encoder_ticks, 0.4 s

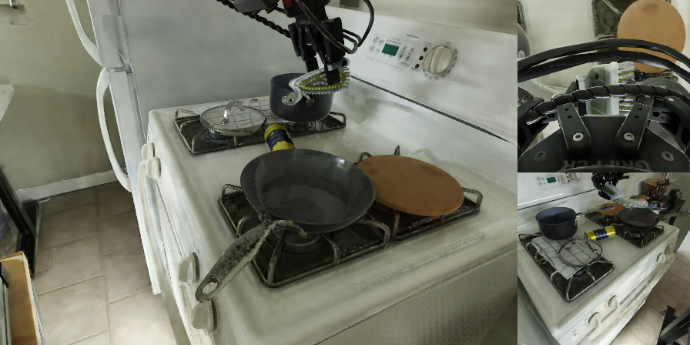R joints -5 9 12 -104 -20 126 32, 667 18 199, 27 -22 -94, -30 -95 14, 65. Camera 234 -372 351, 51 68 -53, 81 -59 3
1991,2152,2180,859,1816,3485,2411,65

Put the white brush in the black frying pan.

1953,2045,2151,676,1836,3588,2349,25
